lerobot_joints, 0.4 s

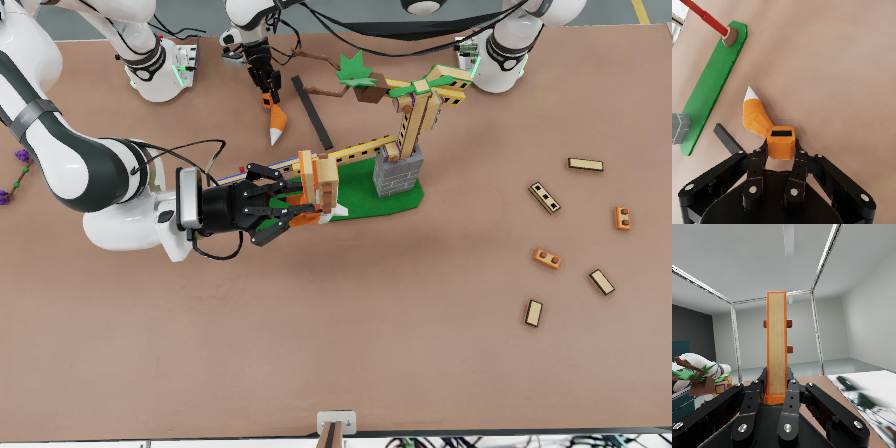R joints -20 40 57 -90 81 122 -115, 613 -23 479, -7 99 16, 99 8 -11, 31. L joints -74 60 -31 -70 57 101 -74, 80 -171 33, 48 16 -86, -57 -69 -44, 41. Camera 867 30 1046, -34 -1 -94, 2 100 -2
{"right_j1.pos": -20.0, "right_j2.pos": 40.1, "right_j3.pos": 57.0, "right_j4.pos": -89.9, "right_j5.pos": 80.9, "right_j6.pos": 122.2, "right_j7.pos": -115.2, "right_grip.pos": 35, "left_j1.pos": -74.0, "left_j2.pos": 60.4, "left_j3.pos": -31.3, "left_j4.pos": -69.9, "left_j5.pos": 56.8, "left_j6.pos": 100.6, "left_j7.pos": -74.3, "left_grip.pos": 45}

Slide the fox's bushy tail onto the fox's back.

{"right_j1.pos": -20.9, "right_j2.pos": 39.8, "right_j3.pos": 56.6, "right_j4.pos": -90.5, "right_j5.pos": 79.6, "right_j6.pos": 120.3, "right_j7.pos": -107.3, "right_grip.pos": 0, "left_j1.pos": -72.6, "left_j2.pos": 55.1, "left_j3.pos": -32.4, "left_j4.pos": -72.5, "left_j5.pos": 55.5, "left_j6.pos": 98.5, "left_j7.pos": -72.1, "left_grip.pos": 0}
